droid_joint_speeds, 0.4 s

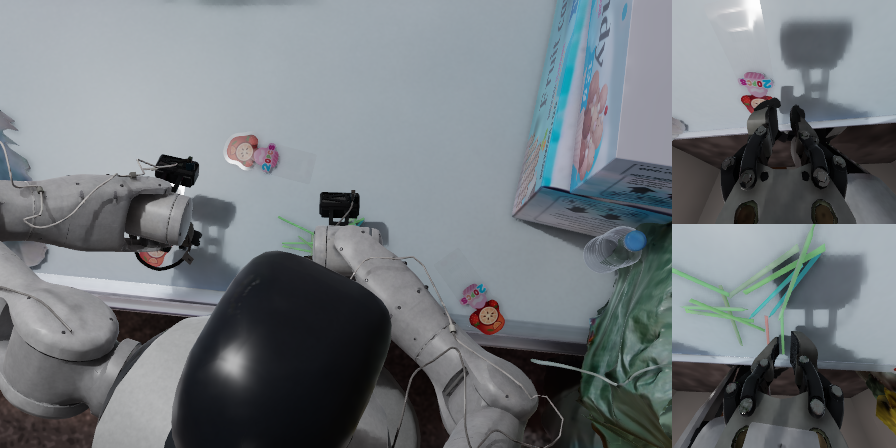R joints -48 -79 10 -75 -43 43 72, 281 1 16, 0 0 -100, 40 -92 1, 15. L joints 49 -27 -3 -110 -15 50 -24, 208 288 53, 0 1 -100, 21 -98 -1, 13. Camera 111 -56 1737, 14 6 -99, 41 -91 0

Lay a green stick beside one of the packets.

[-0.01, -0.01, 0.00, 0.04, 0.00, -0.02, -0.03, 0.89, 0.00, 0.00, 0.00, 0.00, 0.00, 0.00, 0.00, 0.88]
